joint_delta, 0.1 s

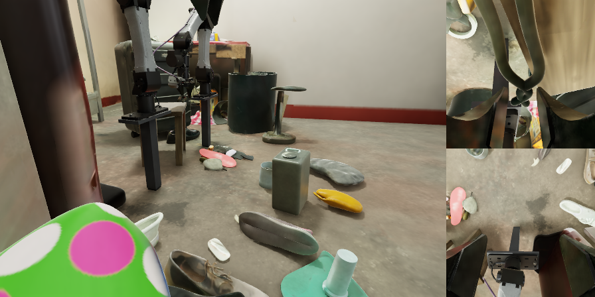R joints -10 84 109 -87 -5 -9, 270 -317 609, 47 1 -88, 1 -100 -1, 87. L joints -94 85 44 -51 4 -10, -32 100 329, -7 2 -100, -99 -10 7, 33. Camera 545 -1024 490, -30 89 -34, 95 32 0

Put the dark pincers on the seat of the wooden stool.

L399474509485466351467
